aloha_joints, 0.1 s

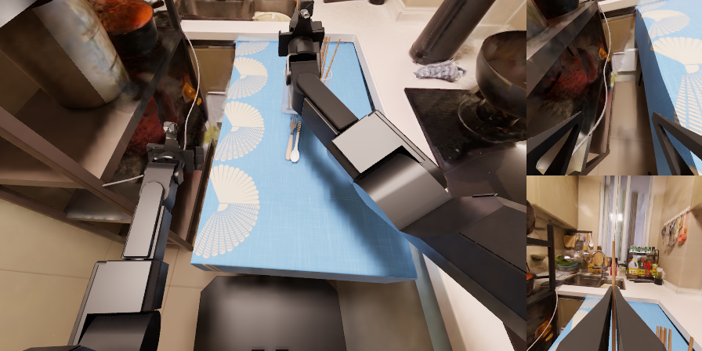R joints -46 0 38 -55 -20 -29 -12, 814 -60 295, 95 3 32, 1 -100 6, 4. L joints 6 -8 0 86 0 0 -33, 609 272 26, 85 9 -52, 1 -99 -14, 99. Torso joints 53. Base. Camera 218 26 540, 50 0 -86, 0 -100 0
[0.099, -0.148, 0.005, 1.493, 0.006, -0.007, -0.577, 0.99, -0.806, -0.004, 0.662, -0.965, -0.347, -0.513, -0.208, 0.04, 0.053, 0.000, 0.000, 0.000]

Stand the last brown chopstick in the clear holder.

[0.099, -0.148, 0.005, 1.493, 0.006, -0.007, -0.577, 0.99, -0.774, -0.018, 0.653, -0.898, -0.364, -0.492, -0.307, 0.00, 0.053, 0.000, 0.000, 0.000]
